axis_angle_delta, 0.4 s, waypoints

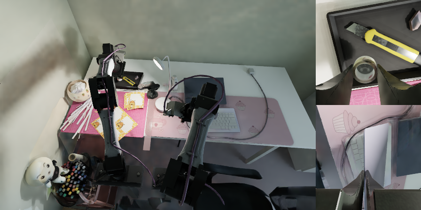R 240 -184 175, 40 23 -89, 92 -6 40, 3. L 564 243 62, 55 -9 -83, -17 -99 -1, 33. Camera -163 -49 856, 55 4 -83, 8 -100 1

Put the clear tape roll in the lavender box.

right position: 0.5 0.2 0.7; rotation: 0.17 -0.98 -0.09 0.7; gripper: 0.0
left position: -0.1 0.3 -2.9; rotation: 0.08 0.94 0.34 3.3; gripper: 0.0
